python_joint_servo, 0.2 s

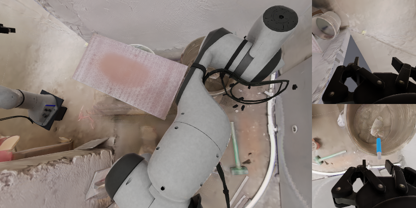R joints -23 -2 10 -116 -1 118 68, 549 -600 440, 6 -4 -100, 99 16 6, 58. L joints 4 -63 8 -161 3 125 6, 343 536 508, 46 0 -89, -2 100 -1, 89. Camera 232 -503 1150, 7 24 -97, 40 -90 -19
right.servo_j([-0.397, -0.030, 0.179, -2.021, -0.019, 2.060, 1.185])
right.gripper.move(0.058)
left.servo_j([0.073, -1.097, 0.143, -2.813, 0.054, 2.190, 0.103])
left.gripper.move(0.089)

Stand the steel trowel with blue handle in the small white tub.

right.servo_j([-0.401, 0.180, 0.175, -1.800, -0.032, 1.975, 1.343])
right.gripper.move(0.059)
